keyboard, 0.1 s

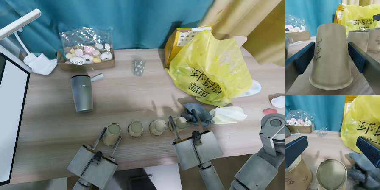R 220 581 110, -30 12 95, 95 0 31, 94. L -66 643 38, 46 2 89, 89 3 -46, 62. Camera 704, 9 94 32, 100 -10 0

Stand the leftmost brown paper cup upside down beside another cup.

R> x1 L> a2 f1 s2 x3
